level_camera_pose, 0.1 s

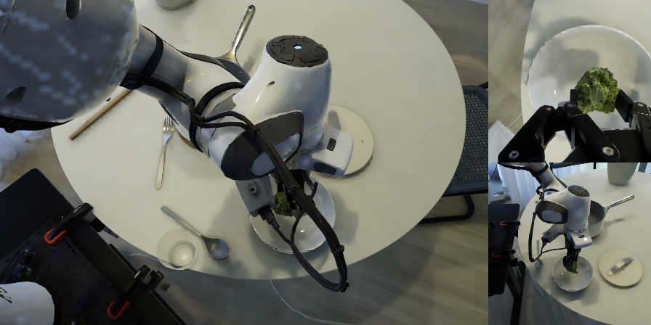R 86 585 214, 8 98 -16, -35 17 92, 45. Camera 671, 0 89 46, 100 0 0
R522646303508598484465517592045

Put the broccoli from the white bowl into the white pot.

R516641306505599484464517592044
